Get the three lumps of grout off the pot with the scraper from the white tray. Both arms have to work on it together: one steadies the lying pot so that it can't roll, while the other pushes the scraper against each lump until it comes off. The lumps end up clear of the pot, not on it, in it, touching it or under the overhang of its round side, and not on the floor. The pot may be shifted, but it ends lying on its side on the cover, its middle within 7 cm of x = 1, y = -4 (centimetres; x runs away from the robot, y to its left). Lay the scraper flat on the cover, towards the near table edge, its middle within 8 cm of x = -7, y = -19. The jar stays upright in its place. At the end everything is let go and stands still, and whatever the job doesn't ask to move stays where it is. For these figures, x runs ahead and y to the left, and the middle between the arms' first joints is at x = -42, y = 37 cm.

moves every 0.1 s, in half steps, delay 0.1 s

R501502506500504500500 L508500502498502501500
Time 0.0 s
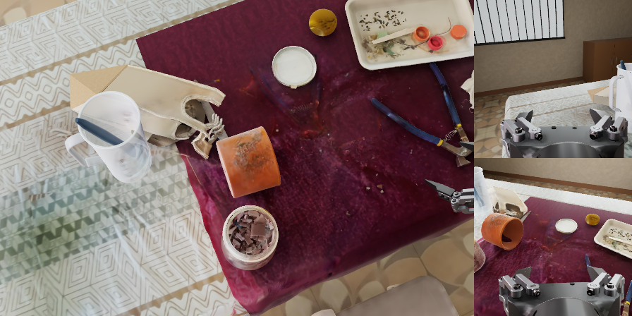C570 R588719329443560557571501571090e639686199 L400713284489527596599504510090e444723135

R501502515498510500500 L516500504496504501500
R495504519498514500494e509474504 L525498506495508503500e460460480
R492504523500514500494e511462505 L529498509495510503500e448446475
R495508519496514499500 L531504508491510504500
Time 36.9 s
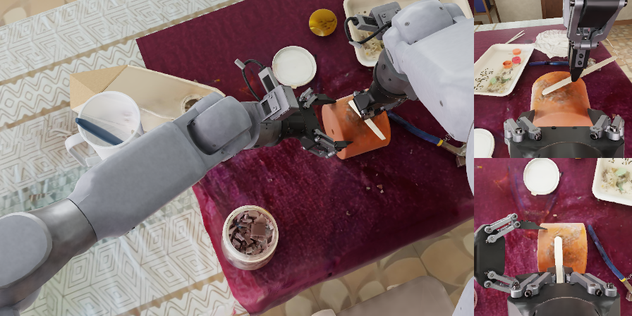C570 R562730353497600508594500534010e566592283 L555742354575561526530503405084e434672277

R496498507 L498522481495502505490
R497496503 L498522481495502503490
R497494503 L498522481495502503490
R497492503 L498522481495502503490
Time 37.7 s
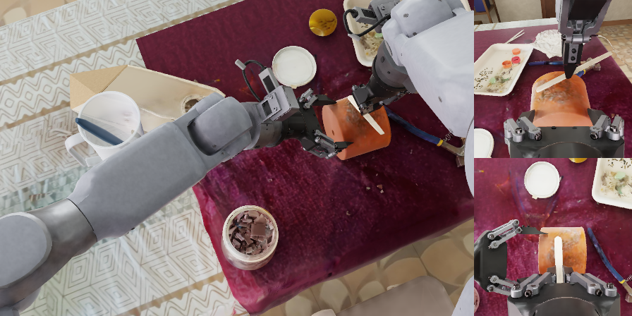C570 R561728354497600508594500534010e565592283 L555742354575561526530503405083e434672277

L498522481495502503490
L498522481495502503490
L498522481495502503490
L498522481495502503490
L498522481495502503490
L498522481495502503490
L498522483495502503490
L498522483495502503490
L498522481495502503490
L498522481495502503490
R508500492496500499490 L498522483495502503490
R517500481490498498491 L498522483495502503490
R516500485492498498490 L498522483495502503490
R522502487 L498522483495502503490
R520502484497502497490 L498522483495502503490
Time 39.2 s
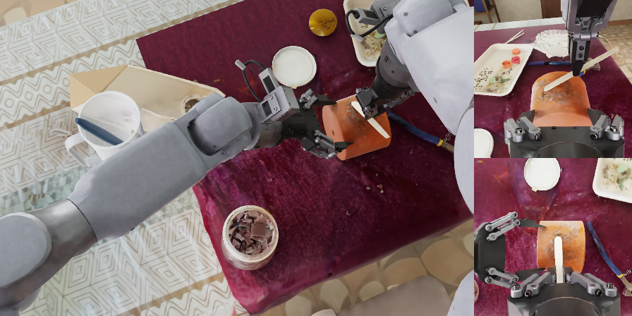C570 R564728351499600503593500536010e563592283 L555742354575561526530503405083e434672277

R521502482e495498497 L498522483495502503490
R515502489 L498522483495502503490
R508506494 L498522483495502503490
R502510499 L498522483495502503490
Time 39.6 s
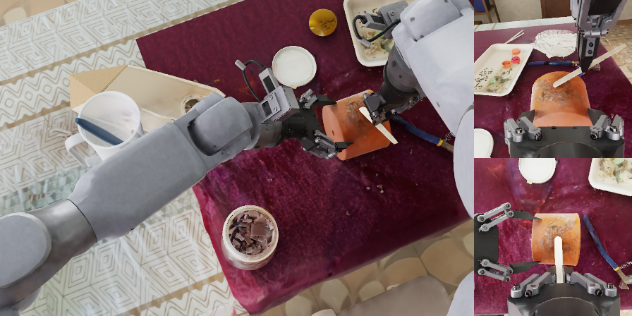C570 R566728349500600502594500535010e563592283 L555742354575561526530503405083e434672277

R502510500 L498522483495502503490
R500508500 L498522483495502503490
R499506504 L498522483495502503490
R498504508 L498522483495502503490
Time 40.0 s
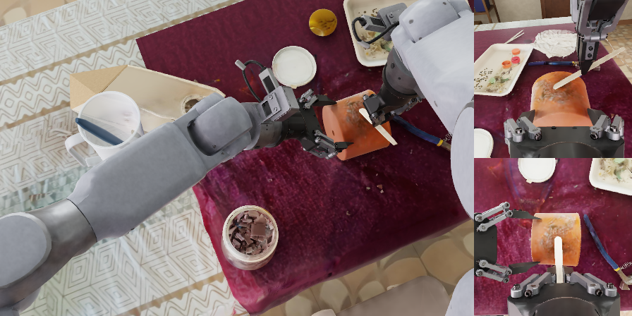C570 R566730349500600502594499535010e562593284 L555742354575561526530503405083e434672277

R496504507e487506509 L498522483495502503490
R496506507e485506509 L498522483495502503490
R500504508 L498522481495502503490
R500504508 L498522481495502503490
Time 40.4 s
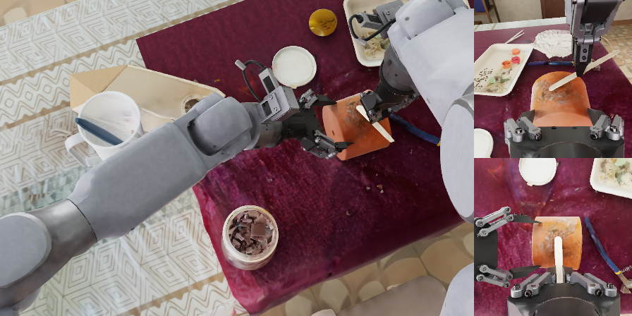C570 R565730351500600502594500535010e560593285 L555742354575561526530503405083e434672277

R500504510 L499522479495502505490
R499504514 L499522477495502505490
R496504516 L499522477495504503490
R496504517 L500522475495504503490
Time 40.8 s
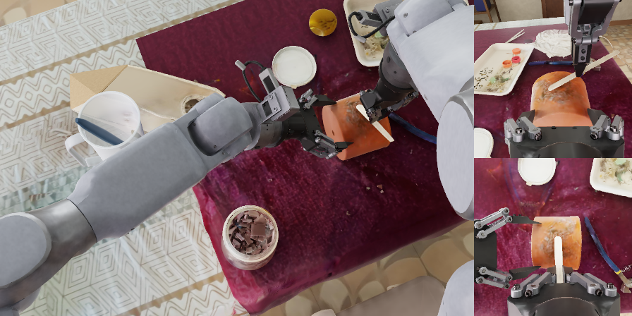C570 R565730351500600501594500534010e560594286 L555742354575561526531503405083e434672277

R496502516 L502524476495504503490
R497498514 L502524474495504505490
R496498516 L502524474495504505490
R496496517 L502524474495504503504
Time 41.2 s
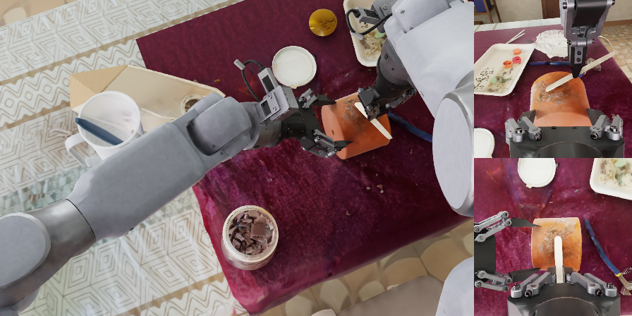C570 R565731353500600501594500535010e559595287 L555742354575561526531503405081e433672277

R496496517 L502524474495504503500
R496494517 L502524474493504502500
R496492517 L503524472493504502500
R496488517 L505524472493504502500
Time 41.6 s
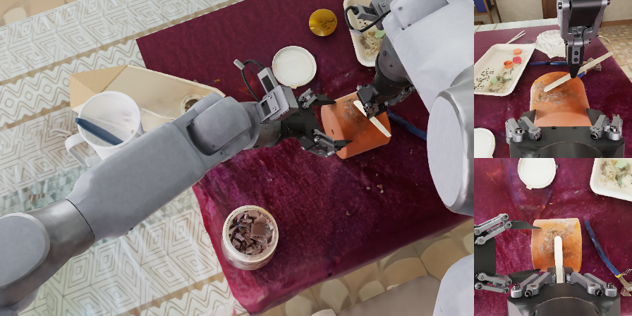C570 R563730355500600502594500535010e558595287 L555742354575561526531503405081e433672277

R501490506 L502526474495504505500
R503494503 L502526476495504505500
R503498503 L502526476495502503500
L502526476495502503500
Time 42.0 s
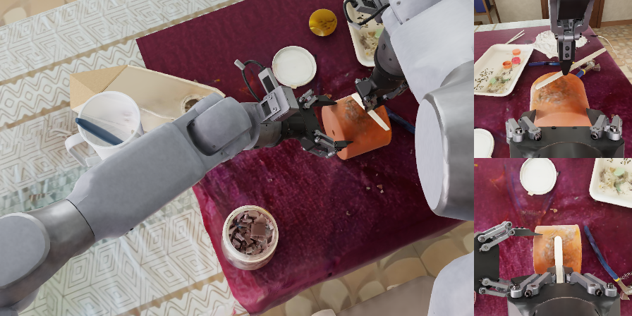C570 R563728356499600502594500535010e556595287 L555742354575561526530504405080e433672277

L502526476493504504500
L499526477493504504500
L499526479495502505500
L499526479495502503500
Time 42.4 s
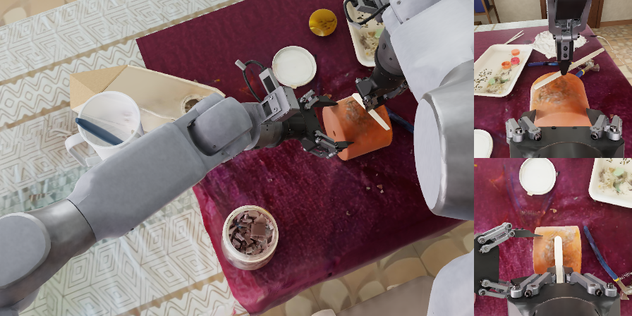C570 R563728356500600502594500535010e556595287 L555742354575561526530503405080e434672277

L499526479495502503500
L499526479495502505500
L497526479495502505500
L497526479495502505500
L497526479493502504500
L497526479493502502500
L497526479495502503500
R508500494498496500490 L497526481495502505490
R515500487498494500490 L497526481495502505490
R521500482498496500490 L497526481495502505490
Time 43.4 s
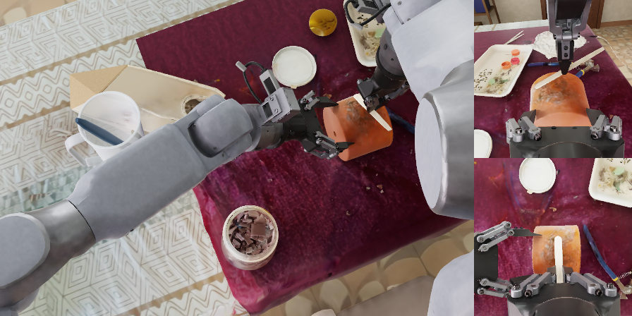C570 R565728355500600501593500537010e556595287 L555742353575560526530503405080e433672277

R522502479498496500490 L497526481495502505490
R516502485 L497526481495502505490
R516500485 L497526481495502505490
R518500486 L497526481495502505490
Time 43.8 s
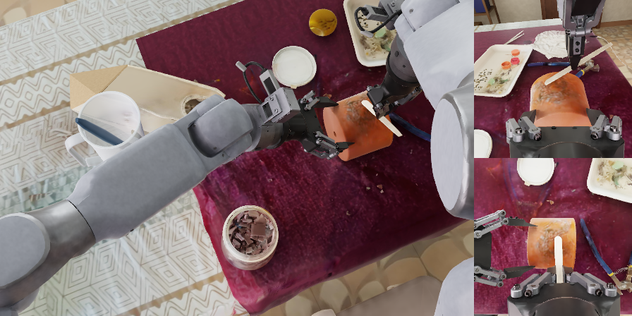C570 R568728352500600501592499539010e559594286 L555742353575560526530503405080e433672277

R514502487 L497526481495502505490
R506506491 L497526481495502505490
R503508497e488504505 L497526481495502505490
R502508500e486506507 L497526481495502505490
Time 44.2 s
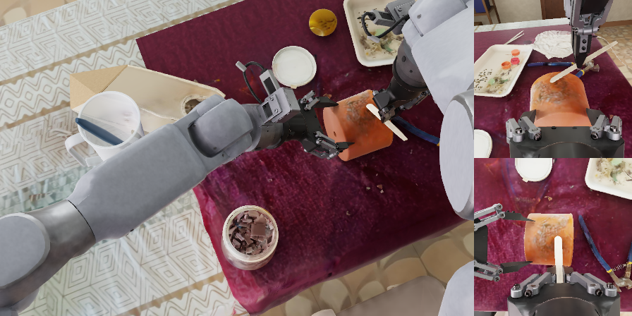C570 R570729351500600501592500539010e560594285 L555742353575560526530503405080e433672277

R500506500 L497526481495502505490
R499504504 L497526481495502505490
R497504505 L497526481495502505490
R496506507 L497526481495502505490
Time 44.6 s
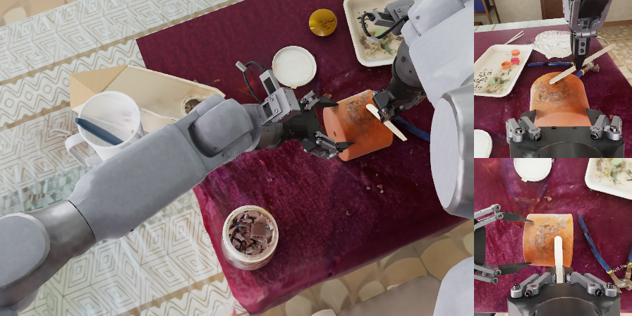C570 R570730352500600501592500538010e558595286 L555742353575560526530503405080e433672277

R496506507 L497526481495502505490
R495504505 L497526479495502505490
R495504505 L499524479495502505490
R494504507 L499524477495502505490
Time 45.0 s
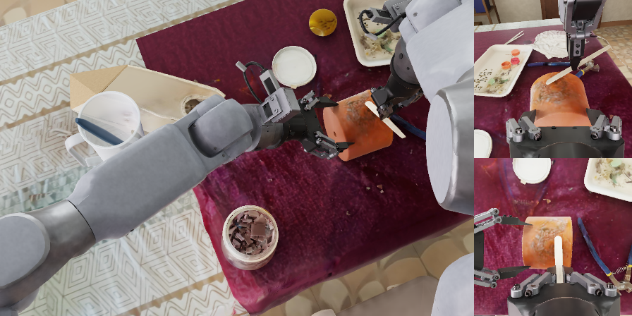C570 R570730353501600501592499538010e558595287 L555742353575560526530503405080e433672277

R492504508 L497524477495504505490
R489504510 L500524475493504502490
R485502511 L500524475493504502490
R483500510 L500524475495502503490
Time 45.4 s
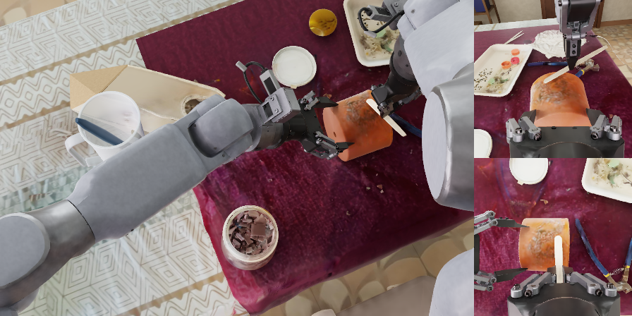C570 R571731354502600500592498538010e557596289 L555742353575561526530503405080e433672277

R484498508 L500524475495502503490
R484498504 L500524475493504502490
R491500504 L499524477493504504490
R495498505 L499526479495502505490
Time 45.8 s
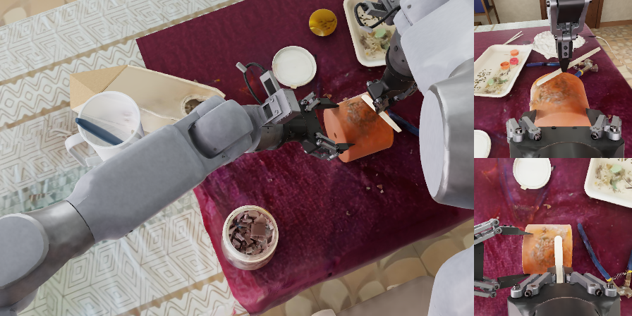C570 R568731356500600501592499539010e557597289 L556741353576560525530503405079e433672277

R495498505 L498526481495502505490
R495496505e489502502 L498526481495502503490
R495494503e487502501 L498526481495502503490
R499490504 L498524481495502505490
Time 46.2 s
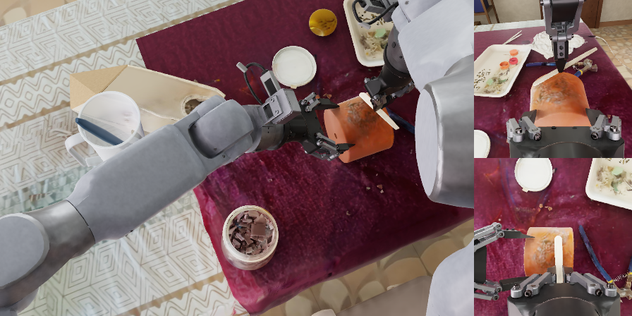C570 R567730357500600500592500539010e556597289 L556741352575560525530503405079e433672277

R501492502 L497526481495502505490
R502496500 L497526481495502505490
L497526481495502505490
L497526481495502505490
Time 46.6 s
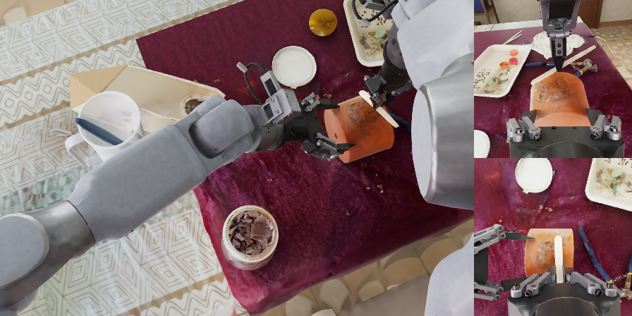C570 R567729357500600501592500539010e556597289 L556741352575561525530503405079e433672277

L497526481495502505490
L497526481495502505490
L497526481495502505490
L497526481495502505490
L497526481495502505490
L497526481495502505490
L497526481495502505490
L497526481495502505490
L497526481495502505490
L497526481495502505490
R511500497501496502491 L498522485495502505507
R523500491503494503491 L497520487495502505500
R518500492503498505491 L497520487495502503500
R516502492503496505491 L497520489495500503514
R523502491505494505491 L497518489
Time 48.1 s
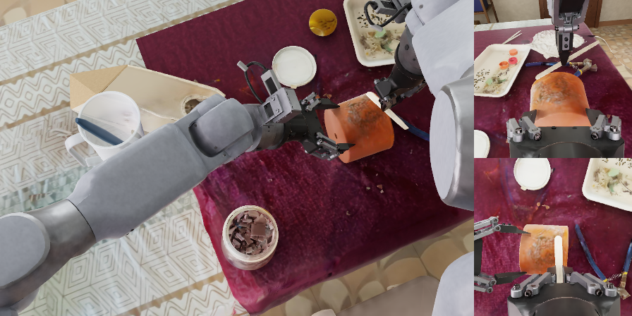C570 R571729356498600503590500543010e560595287 L556742352575561525529503404081e434671277

R526502488505496505491 L496516491
R526500488505496505491 L497510495497502503495
R526500488505494505491 L497508495498502501493
R526502488505494505491 L497506497498500501494
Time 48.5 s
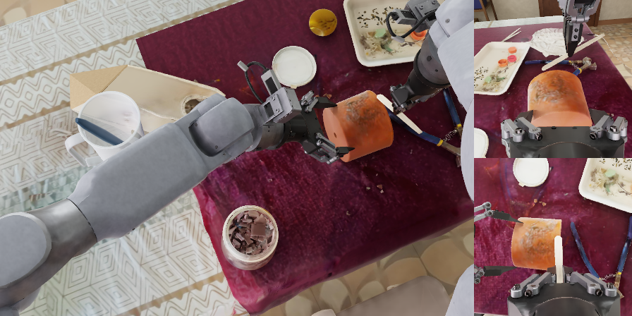C570 R577729354495600507589501546010e566594285 L555742353575562524529502404086e434672277

R521502489505496505491 L499506494
R521504489505496505491 L499506494498500501504
R523508489507494506491 L499504494
R524510487506494508491 L501502496
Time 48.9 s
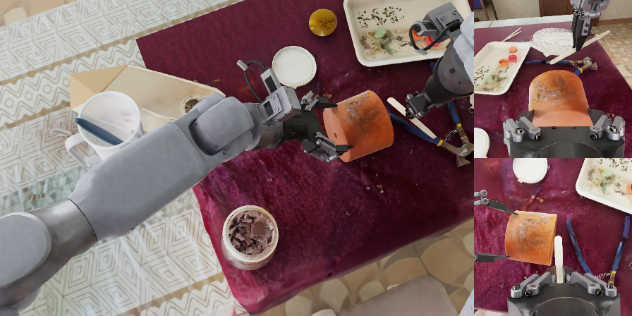C570 R582729352492599511586502550010e572593282 L555742352575562524529501404087e434671277

R524510487506494508491 L501500496
R523508489507494506491 L500498498
R523508489505494505491 L500496498
R525510490505494505491 L502494499
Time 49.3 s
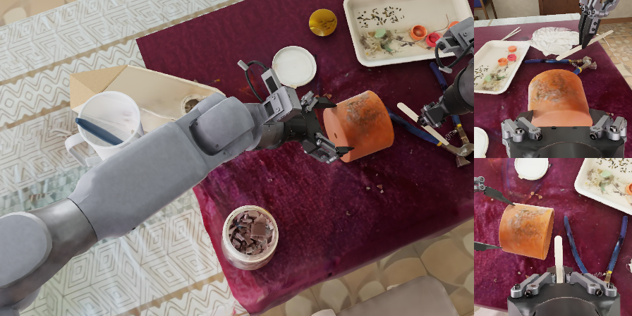C570 R587731350487598515583502555010e578592281 L555742352574562524529501404088e434671277

R516506494503496505491 L502494500
R512512493505496505491 L502492500
R512518495507494506491 L500490500
R517524490507494506491 L500488500
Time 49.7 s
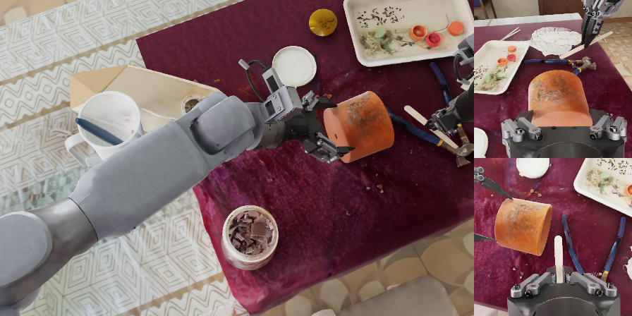C570 R591733349483597518581503558010e584593280 L556742352574563524529501404088e434671278

R516522492507492506491 L500488500
R516524492506492508491 L500488500
R518524492506494508491 L500488500
R514518493505496505491 L500490498
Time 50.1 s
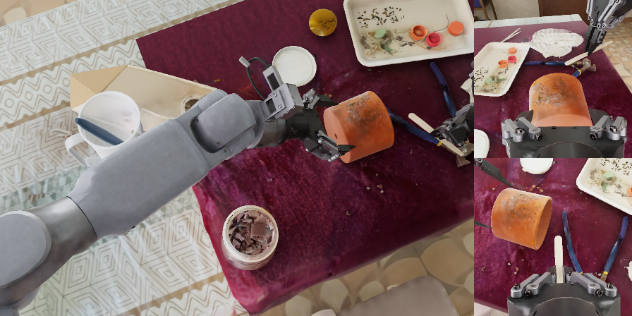C570 R595738348478595522577503563010e590596280 L556740352574563523529501404088e434670278

R509520496505496503491 L499490498
R505526497507494506491 L496490499
R505530495505494505491e540522504 L494488501
R508532494505494505491 L494488501
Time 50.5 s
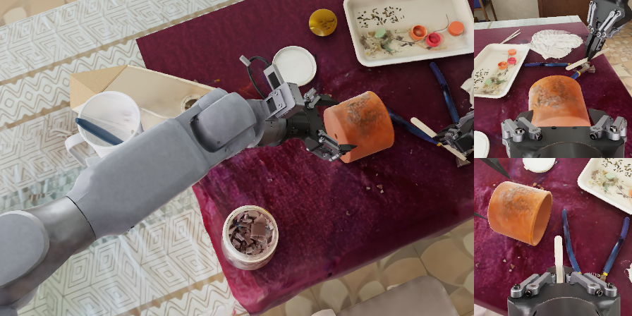C570 R597743347475593525575503567010e596599281 L556739352574563523529501404088e434669277

R504526499507494506491 L494488499
R508528500507494506491 L494488499
R509530498505494505491 L494488499
R509526496503496505491 L496490499
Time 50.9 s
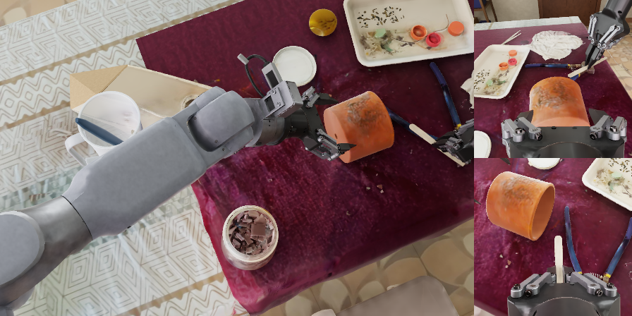C570 R597748346469591528571502570010e602603282 L555737352574563523529501404088e433668277

R506524499505496503491 L492490498
R506528499505494503491 L488490497
R505530497505494505491 L488490497
R506526499505496503491 L491490496
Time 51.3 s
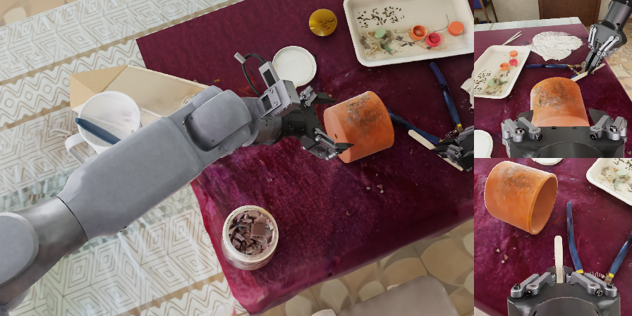C570 R598753346465589530568502574010e607607284 L554736351574563523529501404088e431667277

R507522498503498503491 L491490496
R504520499503496503491 L490492498
R506520499503496503491 L492492498
R504518499 L492492498
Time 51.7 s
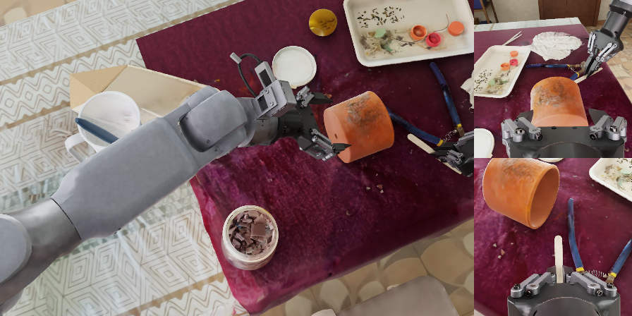C570 R599757346463588531566501575010e610611285 L552735351574563523529501404088e430667276

R504516499503498503491 L492492498
R502514500e519516498 L490492498
R504514501 L491490496
R501510502 L488490497
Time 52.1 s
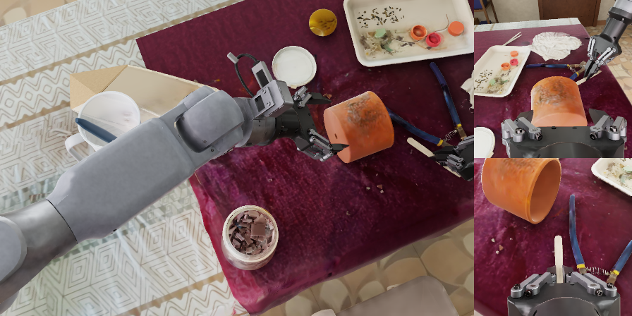C570 R600761345462587532565501576010e613614285 L551734350574563523529501404088e429666275

R499508504 L490492498
R498508501 L490492498
R498508501 L491492496
R500508502501498502491 L491490496
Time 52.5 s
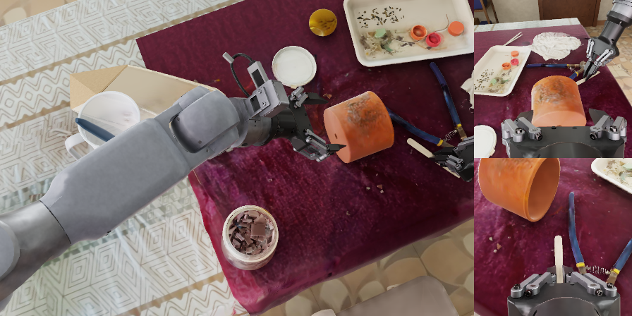C570 R600762345462587532565500576010e614615286 L549733350574563523529501404088e427665275

R500508502 L490492498
R500508502 L492492498
R498508501 L492492498
R498508501 L491492496
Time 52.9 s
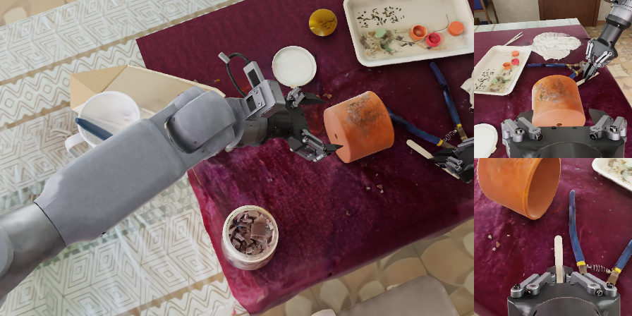C570 R600763345461586532564501577010e615617286 L548732349574563523529501404088e426665274

R498508501 L491492496
R498508501 L490492498
R500506502 L494492499
L496494499
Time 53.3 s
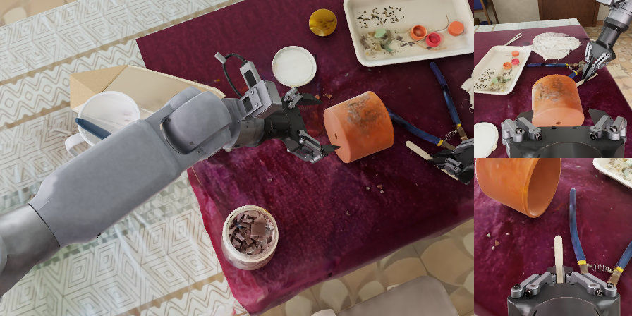C570 R600765345461586532564501576010e615618286 L547731349574563523529501404088e425664273

L498496500
R497500503 L498496500
R497500503 L496496501
L496496501
